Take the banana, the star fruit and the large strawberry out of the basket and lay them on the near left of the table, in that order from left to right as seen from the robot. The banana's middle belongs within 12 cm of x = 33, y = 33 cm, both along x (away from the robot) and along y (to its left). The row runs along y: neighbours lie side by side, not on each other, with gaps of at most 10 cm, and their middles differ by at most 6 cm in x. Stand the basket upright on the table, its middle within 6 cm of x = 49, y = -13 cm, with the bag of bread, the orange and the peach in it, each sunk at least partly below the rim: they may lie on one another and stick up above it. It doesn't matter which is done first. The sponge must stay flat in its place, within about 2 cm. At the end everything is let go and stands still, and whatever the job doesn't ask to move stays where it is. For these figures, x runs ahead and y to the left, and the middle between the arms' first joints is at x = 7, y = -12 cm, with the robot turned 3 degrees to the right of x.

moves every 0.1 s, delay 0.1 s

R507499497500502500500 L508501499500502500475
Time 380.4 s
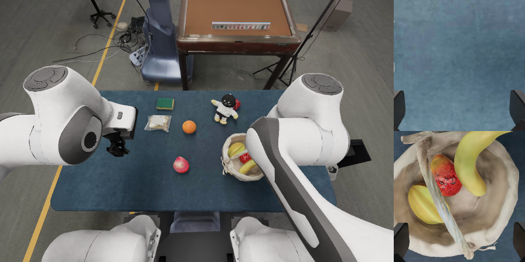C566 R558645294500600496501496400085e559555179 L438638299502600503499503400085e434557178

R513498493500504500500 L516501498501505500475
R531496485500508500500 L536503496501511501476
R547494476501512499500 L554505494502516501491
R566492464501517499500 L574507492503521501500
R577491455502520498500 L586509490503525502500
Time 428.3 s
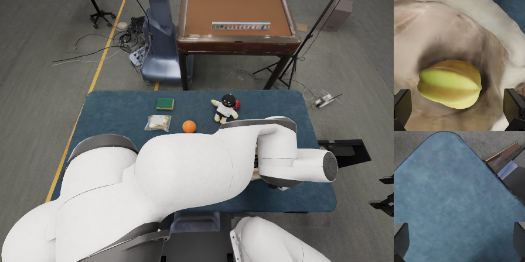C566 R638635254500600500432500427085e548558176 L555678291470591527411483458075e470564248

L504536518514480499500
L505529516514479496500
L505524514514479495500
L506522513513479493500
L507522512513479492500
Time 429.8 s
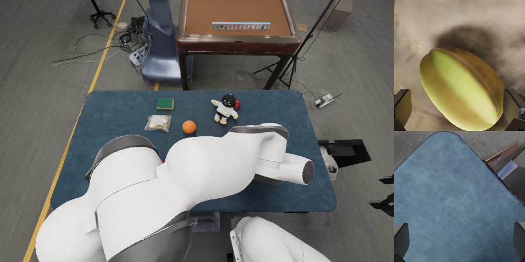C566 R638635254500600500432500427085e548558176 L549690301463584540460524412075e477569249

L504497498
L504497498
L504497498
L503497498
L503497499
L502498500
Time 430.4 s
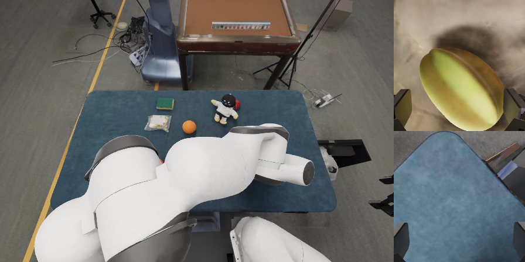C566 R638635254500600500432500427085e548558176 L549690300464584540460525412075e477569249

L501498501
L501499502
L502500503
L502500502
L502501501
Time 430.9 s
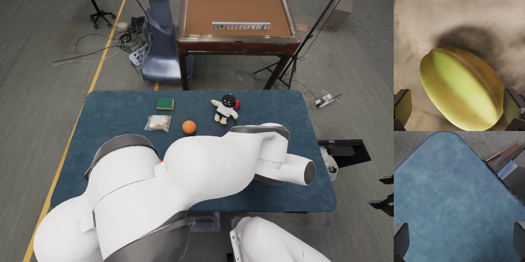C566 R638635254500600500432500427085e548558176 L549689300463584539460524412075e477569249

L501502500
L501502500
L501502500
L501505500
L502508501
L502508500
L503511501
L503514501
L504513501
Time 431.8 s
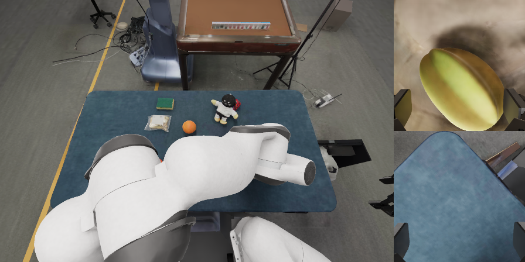C566 R638635254500600500432500427085e548558176 L550690301463584540459524412075e477569250

L505514502500498499500
L507515504501496498500
L507515504501496498500
L508517505502495497500
L500500500500500500500
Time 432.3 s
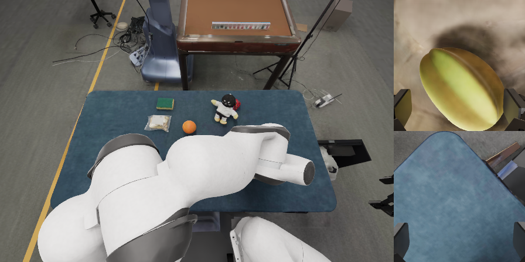C566 R638635254500600500432500427085e548558176 L549691301463584540459524412075e478569250

hold
hold
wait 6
L500500500500500500481
L500500500500500500481
L502503499498501500480
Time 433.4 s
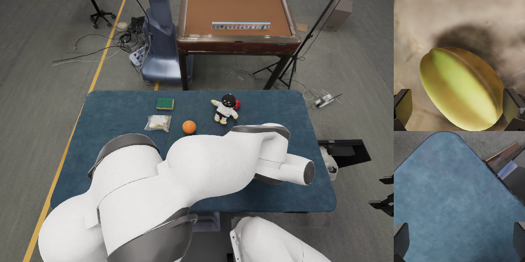C566 R638635254500600500432500427085e548558176 L550690301463584540458524412066e478570250

L504507498497502500495
L505509498496502500500
L500500500500500500500
L500500500500500500500
hold
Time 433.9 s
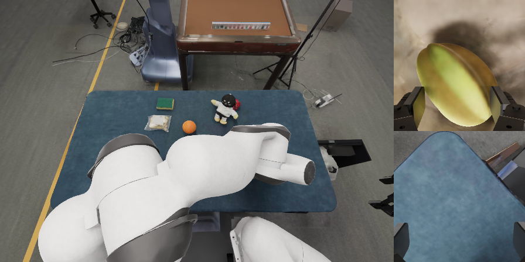C566 R638635254500600500432500427085e548558176 L550690301463584540456522413054e478569250

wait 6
L503503500499500500500
L506506500498501499500
L509509501497502499500
L509509501497502499500
L511512500495502498500
L513515499493502497500
L513517499492501497500
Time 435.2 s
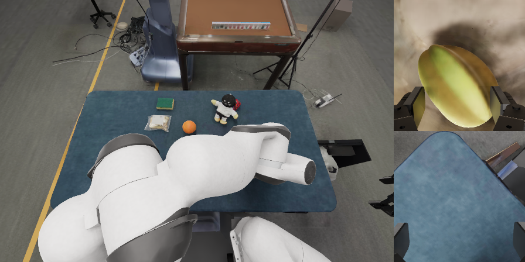C566 R638635254500600500432500427085e548558176 L551690301464584540454522414054e478570250

L513520499491499494500
L512521500491498492500
L511521501492496489500
L509520502493495488500
L506519502496491487512
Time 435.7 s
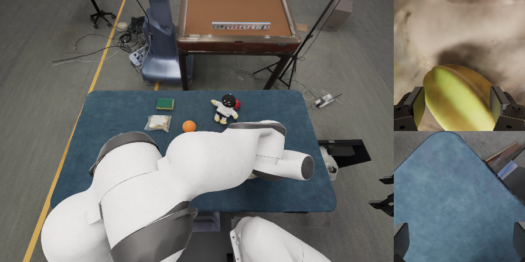C566 R638635254500600500432500427085e548558176 L555693302472589536456521413054e477570252

L503519502498486487512
L501518502501483488512
L500516502503481490500
L500514502505481492500
L500513503506480494500
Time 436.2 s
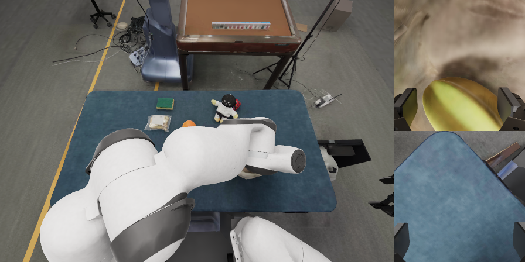C566 R638635254500600500432500427085e548558176 L555696305477591534475528407066e476571253

L501513503507481495509
L501513503508481496509
L501512504508481497508
L501512505509481498500
L501512507509481498506
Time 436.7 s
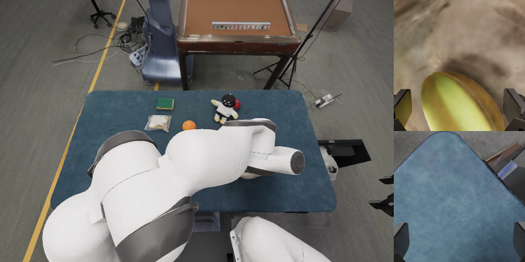C566 R638635254500600500432500427085e548558176 L554697305474590536496536407075e478571252

L502512507509481498506
L502512508509481497506
L502512508509482497500
L501512507509483498500
L501512506508484498500
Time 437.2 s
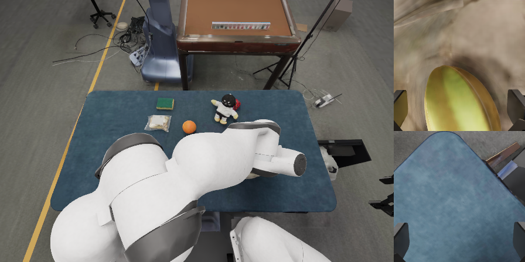C566 R638635254500600500432500427085e548558176 L553697307469587539517545413081e480572252

L503512505506489499500
L504511504504493499500
L504510504503496500500
L503510503502497500500
L503509503
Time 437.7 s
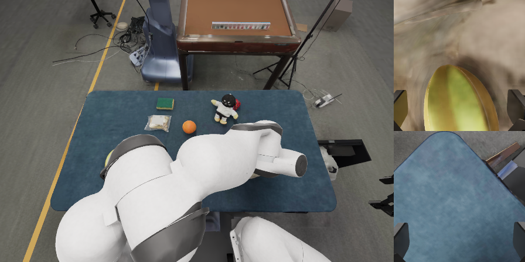C566 R638635254500600500432500427085e548558176 L552698308467585540526549417081e482574251

L503509503
L503509502
L503507501
L502504501
hold
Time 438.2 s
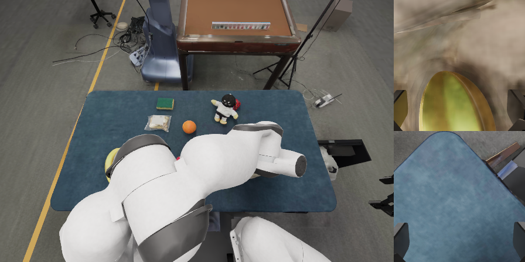C566 R638635254500600500432500427085e548558176 L553700308466585540528550418081e483575252

L500498501
L499497500
L499497499
L498498499
L498498499
L498498499
L498498499
L498498499
L498498499
L498498499
L498498499
L498498499
L498498499
L498498499
L498499499
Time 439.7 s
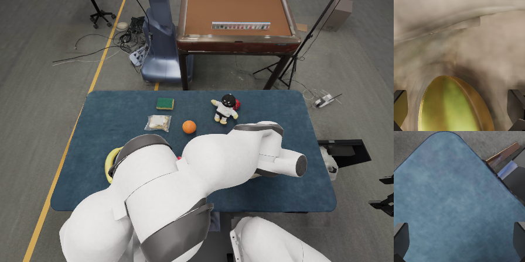C566 R638635254500600500432500427085e548558176 L554700308466585541528550418081e484576253

hold
hold
hold
hold
hold
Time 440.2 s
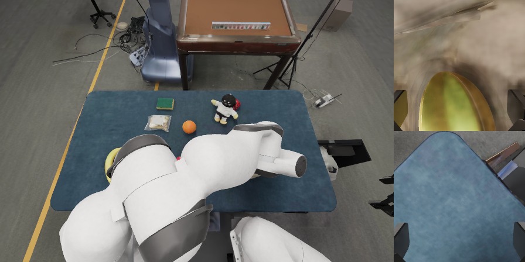C566 R638635254500600500432500427085e548558176 L553700308465585541528551418081e483575252

hold
L496501499
L492502498501500499500
L488502496
L487502496
L489502496502499498500
L491501498502499498500
L492502498502499497500
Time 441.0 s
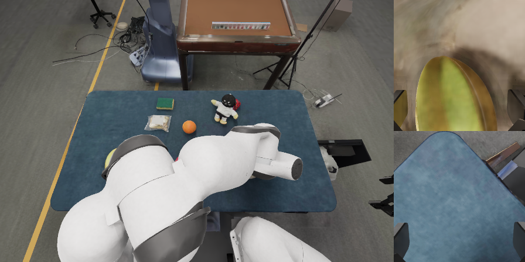C566 R638635254500600500432500427085e548558176 L548701307464583542527552419081e482574251

L493502498501499497500
L493502498501499497500
L495502499501499497500
L498501500
hold
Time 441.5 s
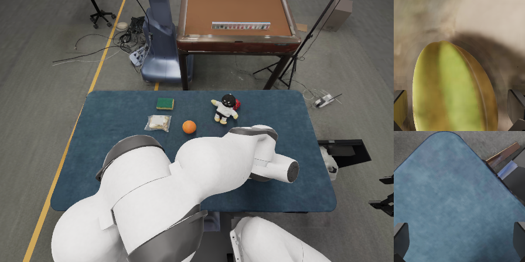C566 R638635254500600500432500427085e548558176 L546701306465583543527553420081e481572250

hold
L501501501
L501502501
L501502501
hold
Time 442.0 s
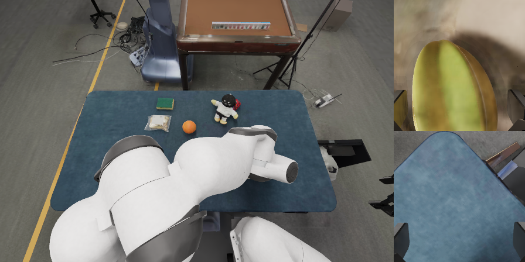C566 R638635254500600500432500427085e548558176 L546701306466584543528553420081e481572250

hold
hold
L500499500500500500460
L500499499500500500460
L500500499500500500460
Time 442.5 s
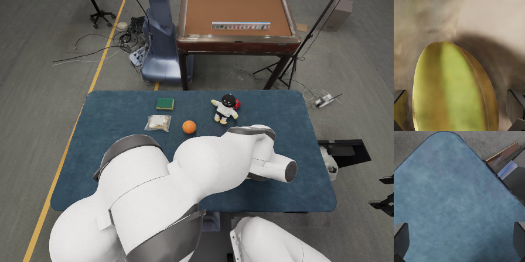C566 R638635254500600500432500427085e548558176 L546701306466584543529553420065e480572250

L500500499500500500460
L500501499500500500460
L501501499500500500460
L501501500500500500460
hold
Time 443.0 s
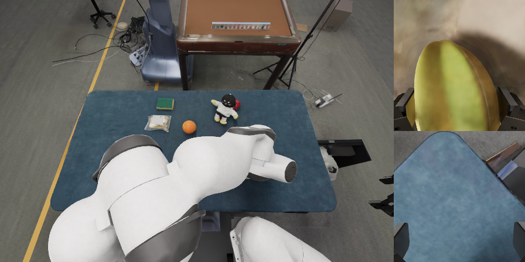C566 R638635254500600500432500427085e548558176 L546701306466584543529553420062e480572250

L503499499497503504490
L506497497494506507490
L508494496490511512490
L509492497487513515490
L510494497484515517490
L509498497482515517490
L508503497480516516490
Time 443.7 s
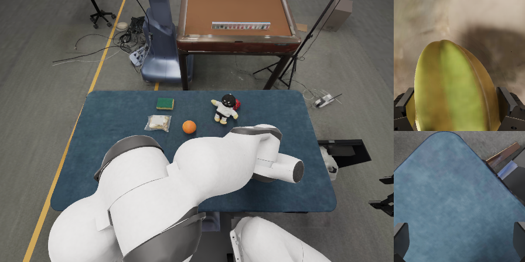C566 R638635254500600500432500427085e548558176 L547696305461582541506547412062e481572250

L507507497479516516490
L506508496479517516490
L506508495479517515490
L507507493479518515490
L507506492479518514490
